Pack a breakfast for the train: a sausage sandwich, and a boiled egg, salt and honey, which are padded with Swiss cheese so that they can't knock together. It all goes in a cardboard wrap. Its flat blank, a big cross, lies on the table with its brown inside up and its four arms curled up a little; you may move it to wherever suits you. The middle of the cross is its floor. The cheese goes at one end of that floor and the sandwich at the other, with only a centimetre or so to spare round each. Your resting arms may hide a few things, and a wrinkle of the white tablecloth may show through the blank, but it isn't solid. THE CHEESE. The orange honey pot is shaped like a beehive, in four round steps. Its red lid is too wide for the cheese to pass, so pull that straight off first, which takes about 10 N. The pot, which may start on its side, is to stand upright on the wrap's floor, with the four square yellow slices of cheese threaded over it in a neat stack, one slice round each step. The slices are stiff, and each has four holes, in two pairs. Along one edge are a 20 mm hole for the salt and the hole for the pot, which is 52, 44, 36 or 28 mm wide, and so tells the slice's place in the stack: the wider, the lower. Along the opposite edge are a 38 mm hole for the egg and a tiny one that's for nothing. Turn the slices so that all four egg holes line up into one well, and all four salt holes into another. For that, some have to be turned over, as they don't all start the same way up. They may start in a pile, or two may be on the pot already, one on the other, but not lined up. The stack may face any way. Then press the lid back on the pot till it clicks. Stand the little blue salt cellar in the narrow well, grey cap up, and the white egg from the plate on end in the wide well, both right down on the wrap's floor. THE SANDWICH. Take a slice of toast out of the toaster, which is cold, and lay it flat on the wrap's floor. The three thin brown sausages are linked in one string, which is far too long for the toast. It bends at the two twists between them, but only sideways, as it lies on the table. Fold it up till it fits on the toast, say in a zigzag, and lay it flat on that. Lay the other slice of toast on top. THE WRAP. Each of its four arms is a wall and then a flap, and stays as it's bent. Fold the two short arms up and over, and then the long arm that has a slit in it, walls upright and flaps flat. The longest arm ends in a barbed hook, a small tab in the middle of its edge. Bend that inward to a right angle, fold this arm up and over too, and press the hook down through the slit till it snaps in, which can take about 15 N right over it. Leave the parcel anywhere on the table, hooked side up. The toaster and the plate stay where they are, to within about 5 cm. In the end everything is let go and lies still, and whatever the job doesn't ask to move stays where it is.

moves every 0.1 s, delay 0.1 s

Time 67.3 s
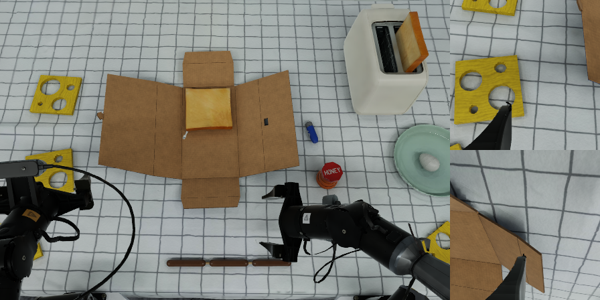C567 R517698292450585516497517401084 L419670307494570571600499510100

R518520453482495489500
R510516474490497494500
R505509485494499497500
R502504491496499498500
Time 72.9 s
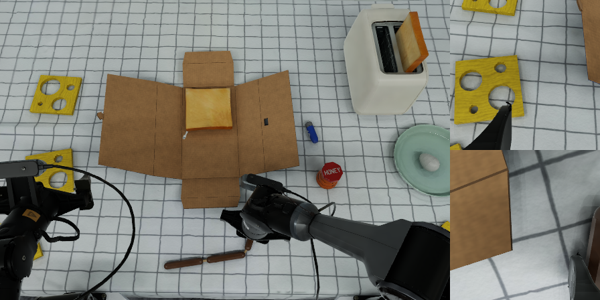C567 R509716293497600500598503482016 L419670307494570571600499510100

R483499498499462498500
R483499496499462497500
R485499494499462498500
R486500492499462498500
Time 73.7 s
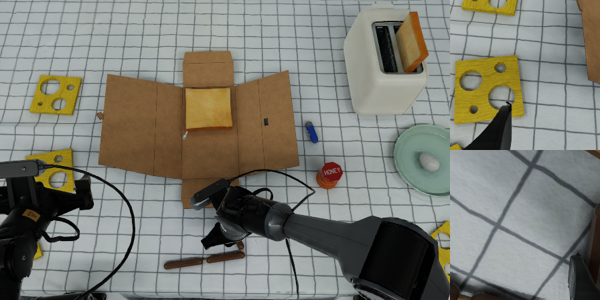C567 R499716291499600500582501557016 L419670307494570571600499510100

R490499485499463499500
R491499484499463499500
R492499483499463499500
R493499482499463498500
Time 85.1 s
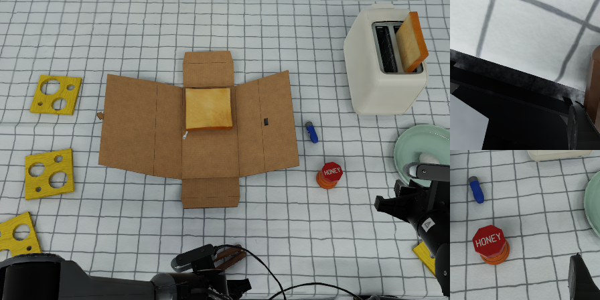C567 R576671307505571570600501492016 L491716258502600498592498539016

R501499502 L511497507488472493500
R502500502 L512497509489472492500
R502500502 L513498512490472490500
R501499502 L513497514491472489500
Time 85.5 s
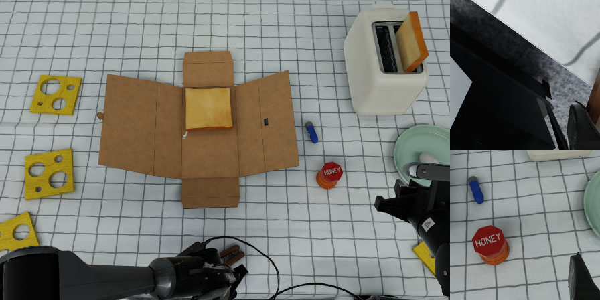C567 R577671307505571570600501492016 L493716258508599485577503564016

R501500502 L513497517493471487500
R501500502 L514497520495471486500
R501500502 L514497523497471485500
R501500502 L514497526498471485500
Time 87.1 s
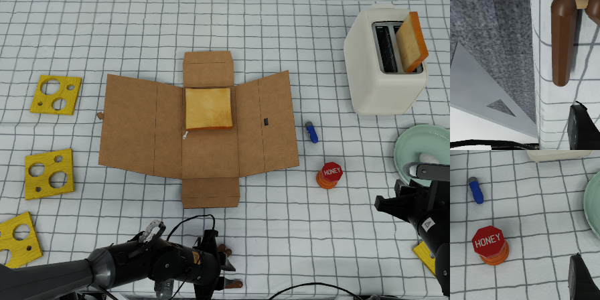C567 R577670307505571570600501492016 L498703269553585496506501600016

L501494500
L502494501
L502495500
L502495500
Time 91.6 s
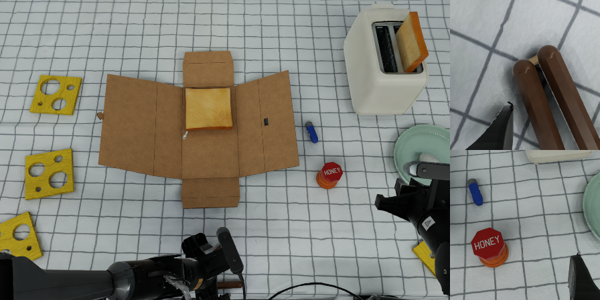C567 R577670307505571570600501492016 L491715272532594513540499408098

hold
L500500500501499500460
L500500500501499500460
L500500500500500500460
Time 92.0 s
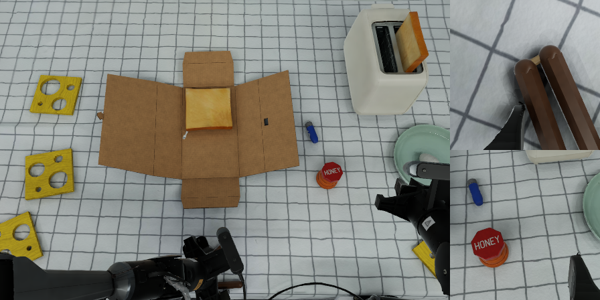C567 R577670307505571570600501492016 L491715272532594513540499408075

L500500500500500500460
L500500500500500500460
L499500500500500500460
L499500500500500500460
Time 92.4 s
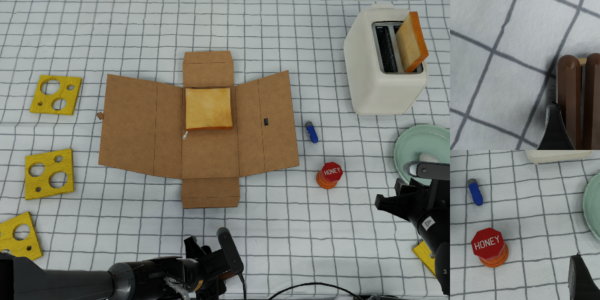C567 R577670307505571570600501492016 L491715272532594514540500408045

L499500500500500500460
L499487500
L499473500
L499461500
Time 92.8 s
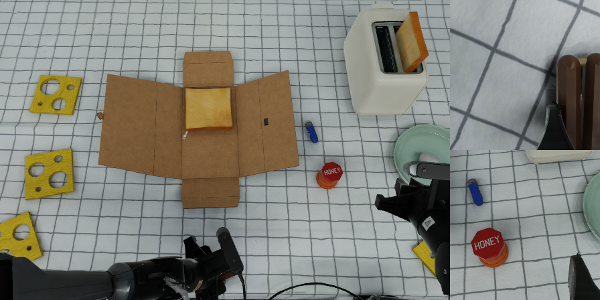C567 R577670307505571570600501492016 L491714272531594514540500408045

L502454499
L501467499
L500481498
L500491498
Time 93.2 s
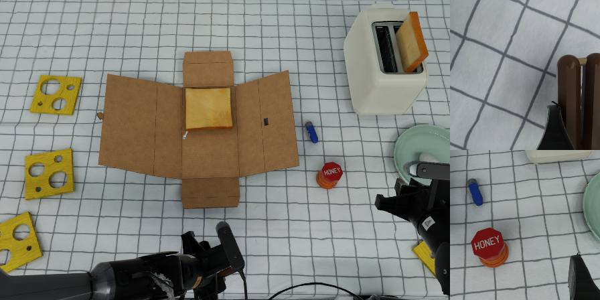C567 R577670307505571570600501492016 L491703272531594514540501408045

L501493499
L502493499
L503493499
L503493499
L503493499
L503493499
L503493499
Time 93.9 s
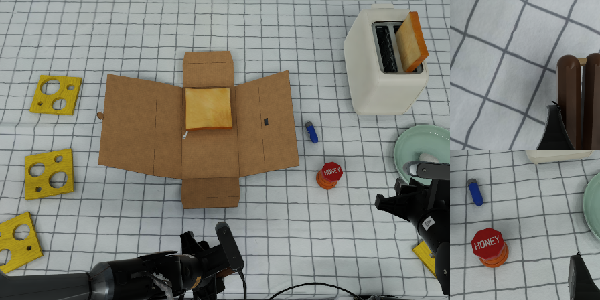C567 R577670307505571570600501492016 L490703272530594514540501408045

L502494499
L501496499
hold
hold
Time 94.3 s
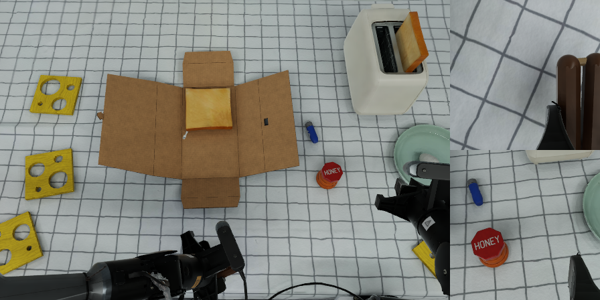C567 R577670307505571570600501492016 L491701272531594514540500408045

hold
L499497516499492501490
L497495532499485501490
L494493558498473502490
L491494576498465504490
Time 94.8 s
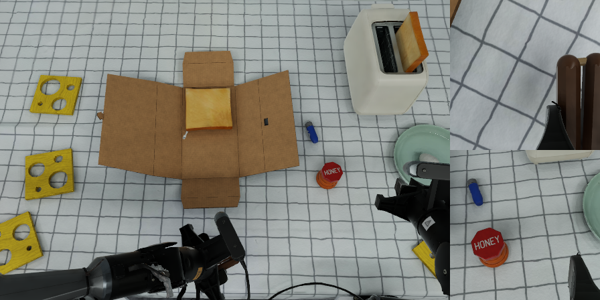C567 R577670307505571570600501492016 L491699278531594516548500412045

L489495587497461505490
L488497591497461505490
L487499593498464504490
L486501593498465504490
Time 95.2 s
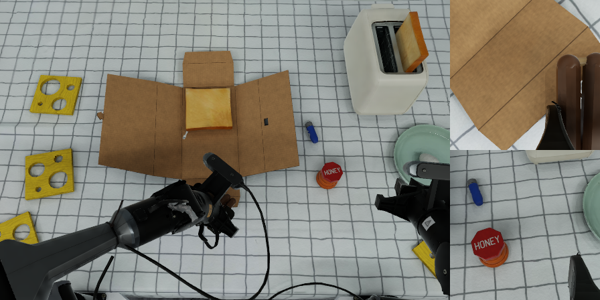C567 R577670307505571570600501492016 L490697305519595524579499439045

L485502593499467503490
L485504593500469502490
L484506593502471501490
L484508593502472501490
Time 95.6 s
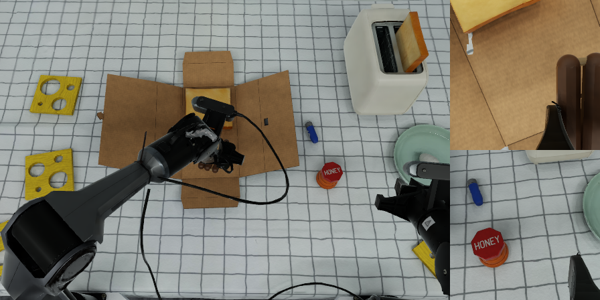C567 R577670307505571570600501492016 L488696335509596528596499471045

L485509587504474500490
L485510580504476499490
L487517555503483500490
L489524533502489500490
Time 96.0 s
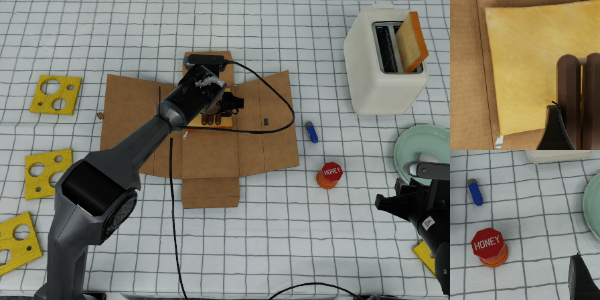C567 R577670307505571570600501492016 L486699366502594534600497500045

L491525515501494501490
L494522508501497501490
L495518506
L495518505
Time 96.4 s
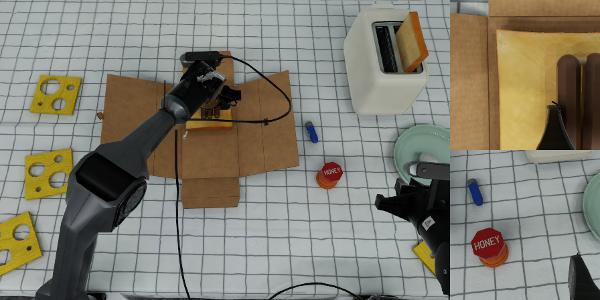C567 R577670307505571570600501492016 L485705368501594534600497504045

L495515504
L495511503
L495508503
L494506503
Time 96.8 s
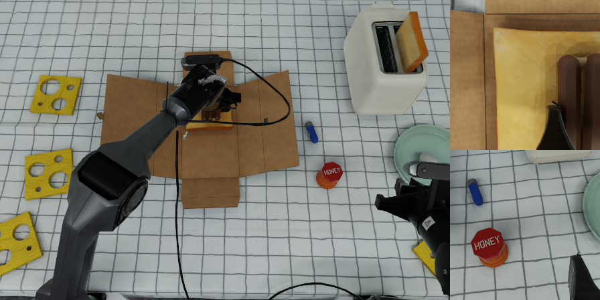C567 R577670307505571570600501492016 L485708368501594534600497504045

L494506503
L494506503
L494506503
L494506503
L496505502
L496504502
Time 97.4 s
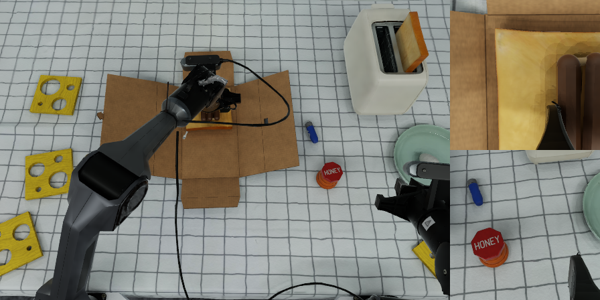C567 R577670307505571570600501492016 L485709369500594535600498504045

L498502501
L498501501
hold
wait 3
R500500500500500500511 L499500501500500500522
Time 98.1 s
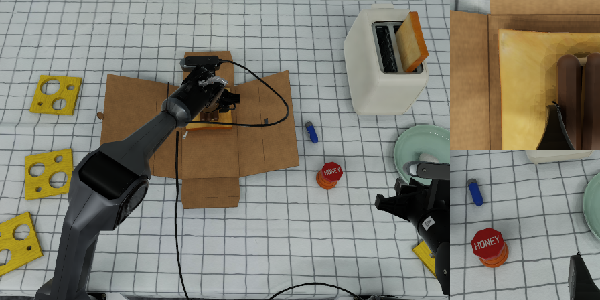C567 R577670307505571570600501492016 L484709369500594535600498505045

R500500500500500500511 L499500501500500500522
R500500500500500500506 L500500500500500500519
hold
hold
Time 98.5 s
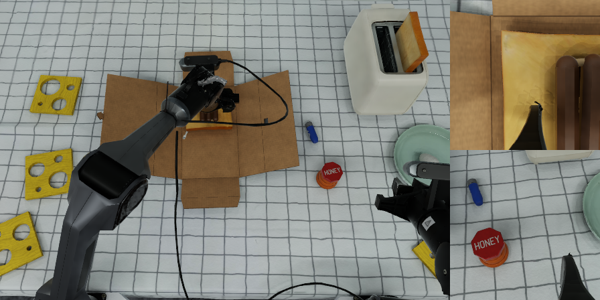C567 R577670307505571570600501492027 L484709369500594535600498505065

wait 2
R504498513504500497500 L500488499
R508497526508501494500 L500476499
R515495547515501491500 L492468491499502501500
R519493561519501490500 L484462483498503501500
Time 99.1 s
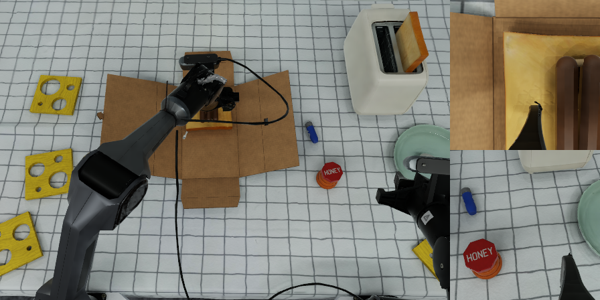C567 R579670312509568573600497491027 L484707369499594535600499505066

R521491572523500491500 L468465466496506501500
R523488576524499493500 L455471453494507502500
R523487574524496497500 L447476444495508501500
R515488552518495500500 L466483462498505499500
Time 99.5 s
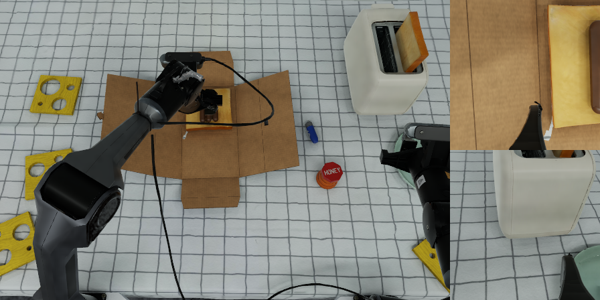C567 R587670335515550585599489489027 L472696359498595531600502500066

R512486554519491503500 L467482463500505498500
R511485558519487505500 L462480458502505497500
R515485564521485508500 L453476447503506496500
R509487554517487507500 L448474446507503496500
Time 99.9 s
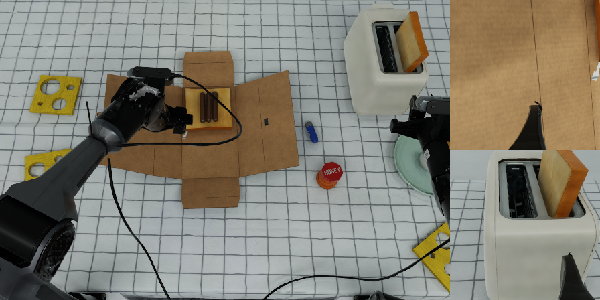C567 R593669354507533594600493495027 L458690345500595530600502495066

R503491543512490505500 L448474446510502495500
R500493524506495502500 L449474446515499496500
R500494511503498501500 L449474447518498497500
R500494503 L450474449523494498500
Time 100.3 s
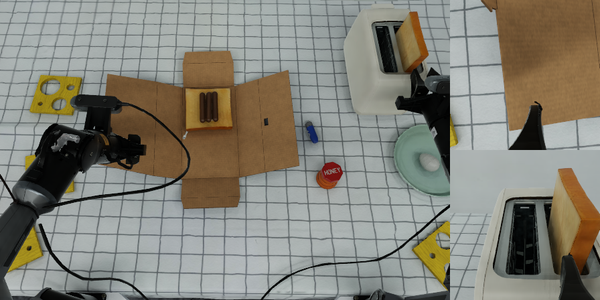C567 R595668367496523597600498505027 L439681326504591542600498495066

R500494502 L450474450525491500500
R500494502 L459477459524490502500
R500495501 L468481467521491503500
R500495501 L483488482513495502500
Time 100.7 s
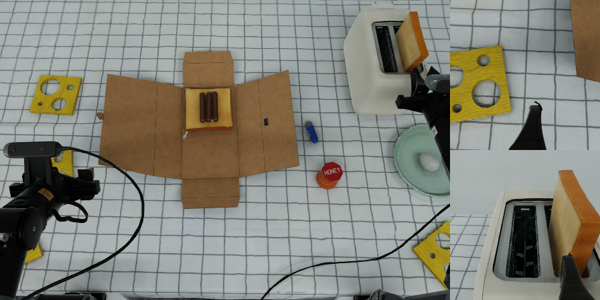C567 R595668367495522597600498505027 L422673310497577564600499506066

R500495501 L494494493507498500500
R500495501 L502496499503500499500
R500495501 L503498501
R500495501 L503498501
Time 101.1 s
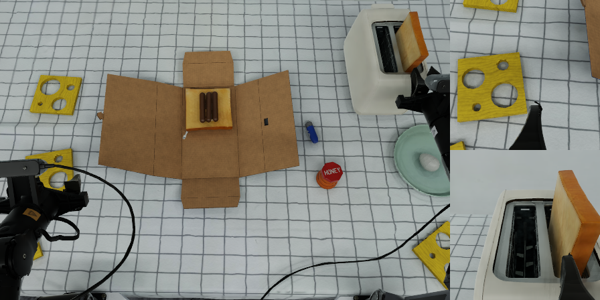C567 R595668367495522597600498505027 L418671307493571570600500510066

R500495501 L502498501
R500495501 L502498501
R500495501 L502498501
R500496501 L503498501
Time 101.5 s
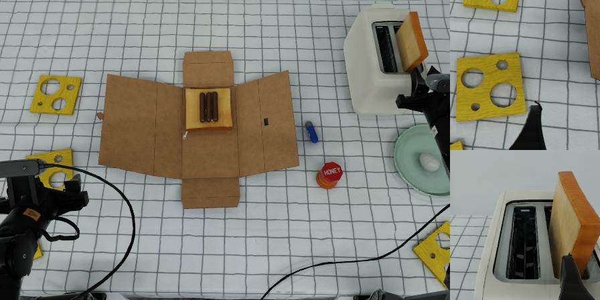C567 R595667367495522597600498505027 L418671307493571570600500510066

R500497500 L503498501
L502498501
L502498501
L502498501
L502498501
L502498501
R501499508500500505500 L502498501
R502499516500500511500 L502498500
R501501520500500510500 L502498500
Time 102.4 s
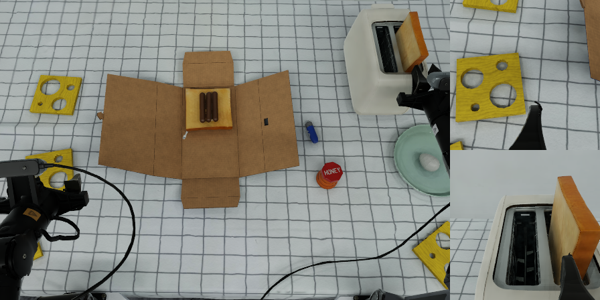C567 R595666369495521598600501505027 L418671307493571570600500510066

R500505519500500506500 L502499500
R498506518 L502499500
R497506518 L502499500
R497505519 L502499500
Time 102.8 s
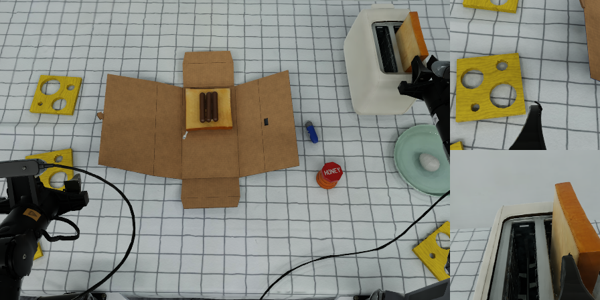C567 R596667375493520598600508505027 L418671307493571571600500510066

R498505518 L502499500
R500505512 L502499500
R501506507 L502499500
R501505503 L502499500
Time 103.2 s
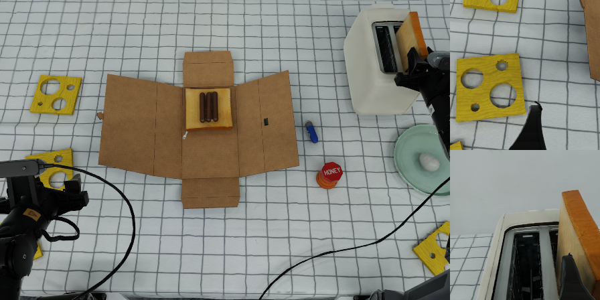C567 R595667380493519598600508506027 L418671307493571571600500510066

R501505502 L502499500
R500505501 L502499500
R500505501 L502499500
R500505501 L502499500
R500505501 L502499500
R500505501 L502499501
R501504501 L502499501
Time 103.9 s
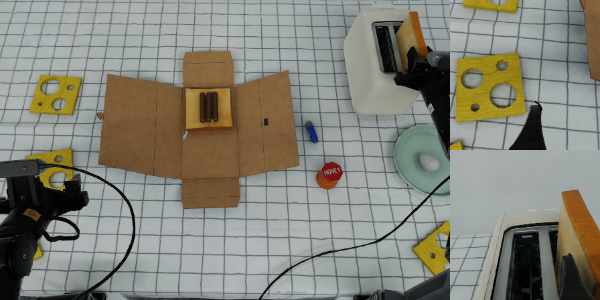C567 R595667380493519598600508506027 L418671307493571571600500510066

R501503500 L502499500
L502499500
L502499500
L502499500
R500501500500500500473 L502499500
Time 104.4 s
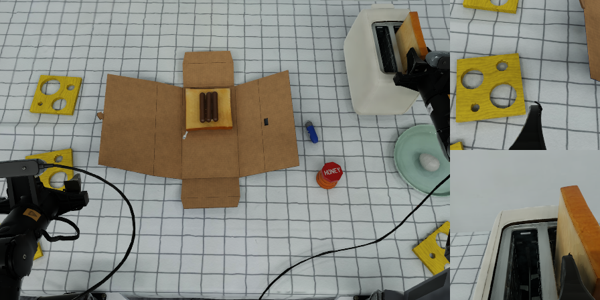C567 R595668380494520598600508505027 L418671307493570571600500510066

R500501500500500500473 L502499500
R500501500500500500486 L502499500
R500501500500500500487 L502499500
R500500500500500500487
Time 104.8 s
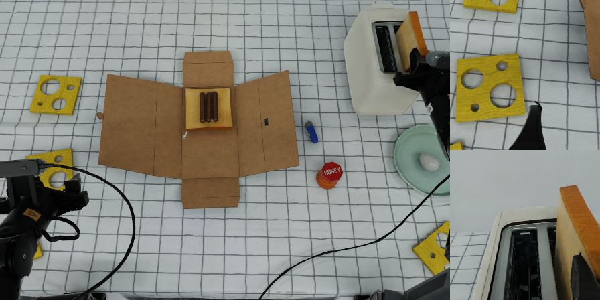C567 R595668380494520598600508505013 L418671307493570571600500510066

R500500500500500500487
R500485500 L502499500
R499470499 L502499500
R499454499
R498441498
R498441498
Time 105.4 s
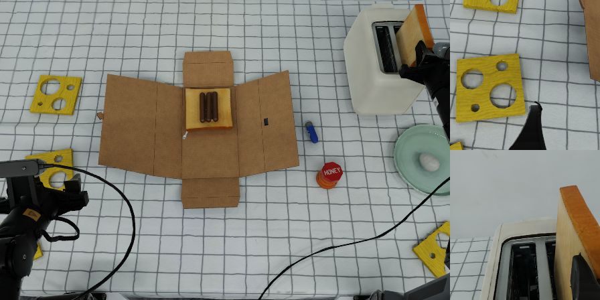C567 R596658380494521598600509504013 L418671307493570571600500510066

R498445497
R499465497
R500481497
R500492498
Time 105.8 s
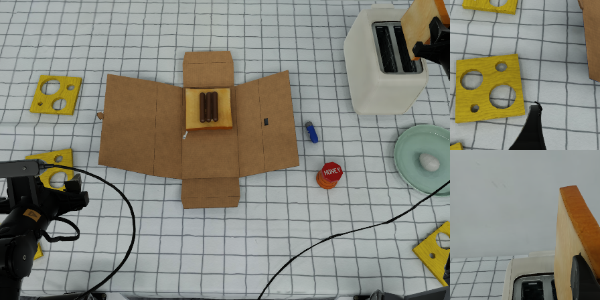C567 R595646381493520598599509505013 L419670307494570571600500509066

R500494498
R501494498
R501493498
R501493498
R500493498
R500493498
R500493498
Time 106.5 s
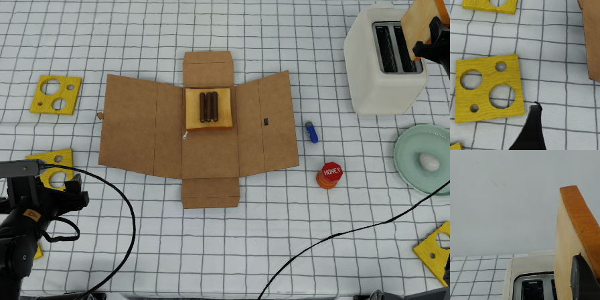C567 R595646380493521598600509505013 L419670307494570571600499509066

R500494499
R500494499
R500494499
R500495499
R501495498
R487497496501500510490
R473500494502499520490
R452509491501498532490
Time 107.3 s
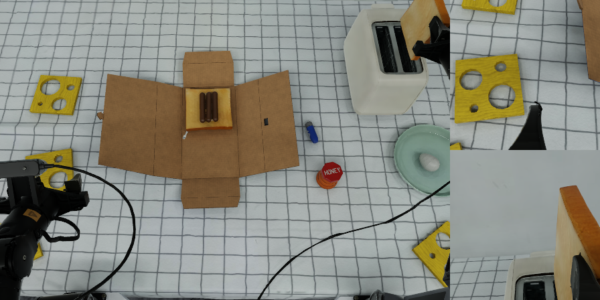C567 R593646380493520598599512505013 L419670307494570571600499509066

R437516489500497539490
R427521487498496541490
R424522487497495539490
R425522487496496536490
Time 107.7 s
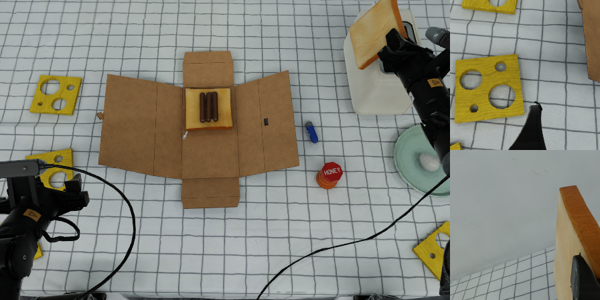C567 R573653377483518597586551506013 L419670307494570571600499509066

R425523487495496534490
R426525487493497531490
R428529488491498529490
R428532488489500526490
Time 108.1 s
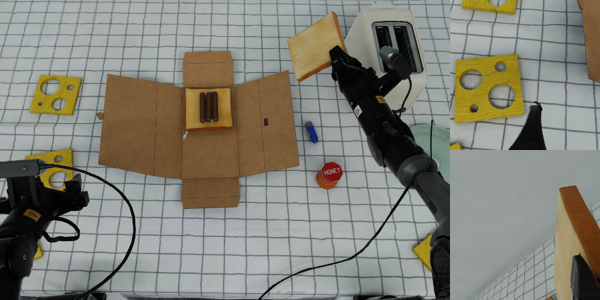C567 R547661373472517594561579504013 L419670307494570571600499509066

R429533488488501525490
R430534488488503523490
R431534489488504522490
R431532491488507521490
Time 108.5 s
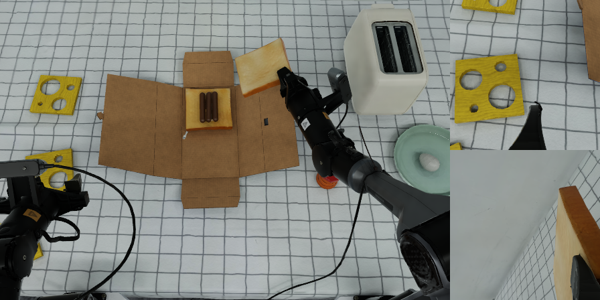C567 R519676368466525591534593487013 L419670307494570571600499509066

R432531492488509521490
R440531493488513520490
R449531494488515520490
R470530497492512513490
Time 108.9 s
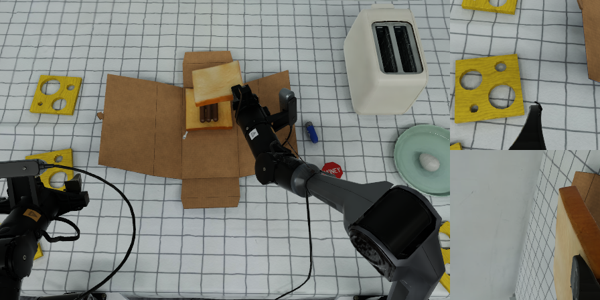C567 R498686365469530590513595473013 L419670307494570571600499509066

R487529499497508507490
R499518502500505503490
R503506503502503502490
R502497503
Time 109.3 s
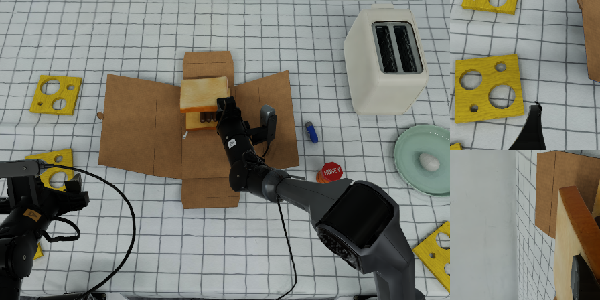C567 R492696363474534590502594465013 L419670307494570571600499509066

R501495503
R501496502
R501496502
R501496502
R500496502
R500496502
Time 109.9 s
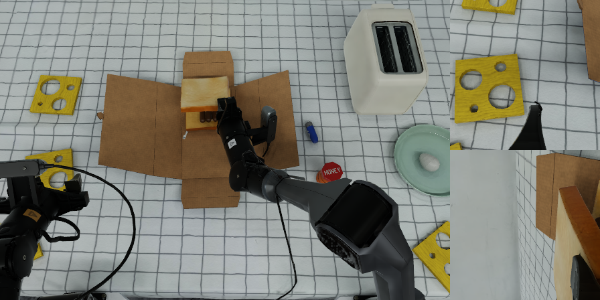C567 R493695364474533591501594466013 L419670307494570571600499509066

R500497501
R500497501
R500498501
R500498501
R500498501
R500498501
R500498501
R500498501
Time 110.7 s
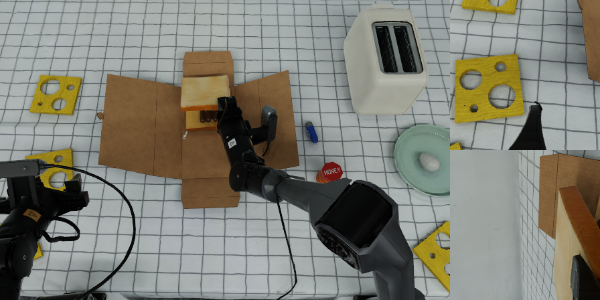C567 R493695364474532591501594467013 L419670307494570571600499509066

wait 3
R503507499499501500490
R505514497499502501490
R505517497
R504519497
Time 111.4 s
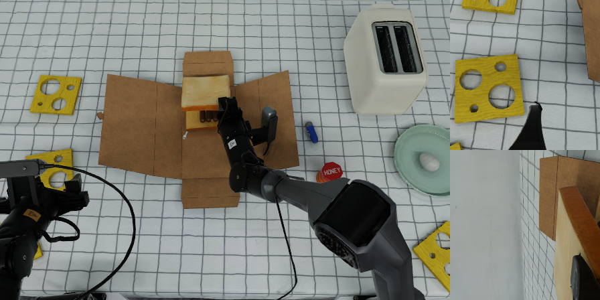C567 R494697364475532592500594467013 L419670307494570571600499509066

R503513498
R502507498
R502503499
R502502499
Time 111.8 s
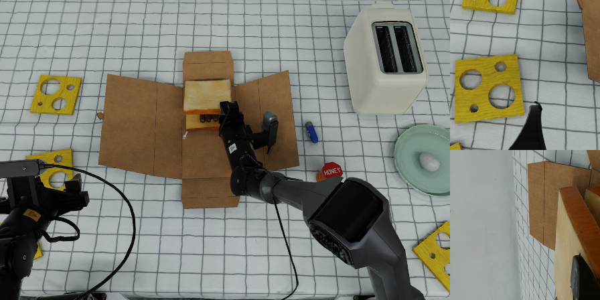C567 R494700364476532592500594467013 L419670307494570571600499509066

R502503498
R501503498
R502503498
R502503499
R502503499
R502503499
R502503498
R501503498
R501503498
R501502499
R502502499
R502502499499501500538
R501502499499501500538
R501502499499500499530
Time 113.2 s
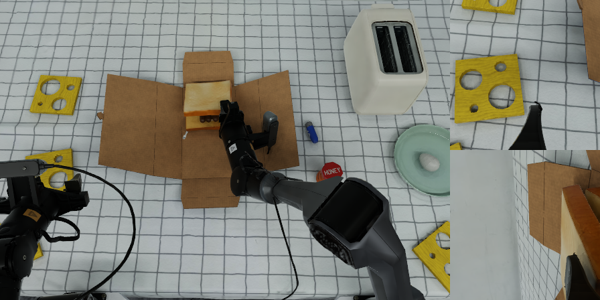C567 R494700364476532592500594467031 L419670307494570571600499509066

R501502499499500499509
R501502499
R502502499
R501502499
